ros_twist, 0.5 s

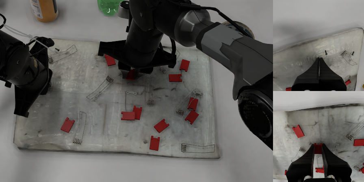R 375 -31 35, 2 13 -99, -9 -99 -13, 16. L 342 142 27, 26 -12 -96, 93 -23 28, 0. Camera -3 4 710, 44 -6 -89, 0 -100 7

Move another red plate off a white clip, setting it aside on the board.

right_twist: {linear: {x: 0.000, y: 0.000, z: 0.000}, angular: {x: 0.00, y: 0.00, z: 0.00}}
right_gripper: {position: 0.000}
left_twist: {linear: {x: 0.000, y: 0.000, z: 0.002}, angular: {x: 0.00, y: 0.00, z: 0.00}}
left_gripper: {position: 0.000}
